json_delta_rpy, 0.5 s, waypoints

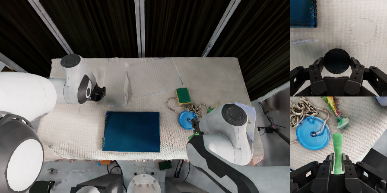R 330 -236 108, 0 0 -100, -80 -60 0, 16. L 507 286 62, 0 0 -100, -5 100 0, 55. Camera 195 5 869, 37 2 -93, 6 -100 0

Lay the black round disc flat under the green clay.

{"right": {"position": {"x": 0.2, "y": -0.2, "z": 0.3}, "grip": 0.00}, "left": {"position": {"x": -4.6, "y": -2.5, "z": 4.3}, "rotation": {"roll": -0.1, "pitch": 0.2, "yaw": 0.2}, "grip": 0.40}}
